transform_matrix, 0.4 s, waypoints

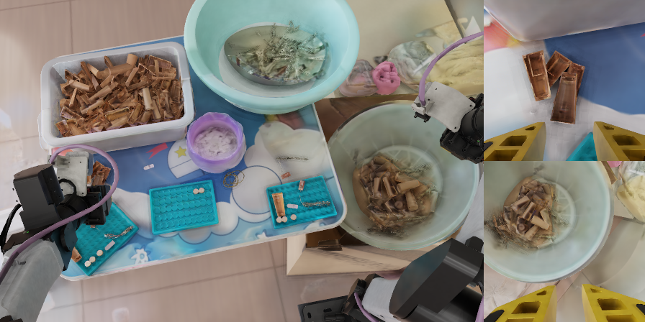R 247 -429 200, 28 -18 -94, 65 -69 32, 17. L 317 230 50, 61 -13 -78, -17 -98 3, 34. Camera -1 -12 857, 38 -7 -92, -18 -98 0
right matrix: 0.710 0.646 0.281 0.247 0.699 -0.693 -0.176 -0.429 0.081 0.321 -0.944 0.200; gripper: 0.017
left matrix: 0.772 -0.173 0.611 0.317 -0.115 -0.984 -0.133 0.230 0.625 0.032 -0.780 0.050; gripper: 0.034

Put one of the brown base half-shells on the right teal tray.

right matrix: 0.710 0.646 0.281 0.247 0.700 -0.692 -0.176 -0.429 0.081 0.322 -0.943 0.201; gripper: 0.018
left matrix: 0.665 0.035 0.746 0.348 0.031 -0.999 0.020 0.244 0.746 0.010 -0.666 0.062; gripper: 0.036
